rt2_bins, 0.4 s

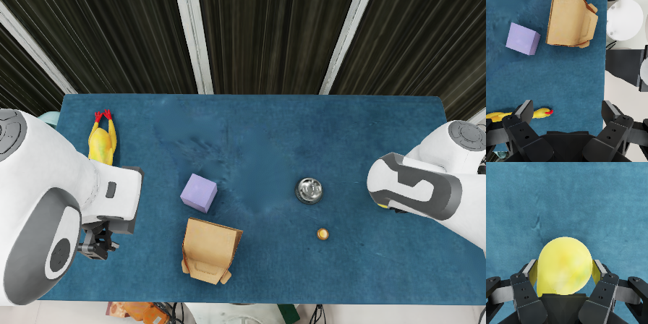R 490 -364 57, -1 0 -100, -100 -4 1, 65. L 335 246 310, 0 1 -100, -100 2 0, 85. Camera 215 13 890, 38 2 -92, 4 -100 0

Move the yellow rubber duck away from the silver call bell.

0 128 128 128 128 128 128 180 128 128 128 128 128 128 0
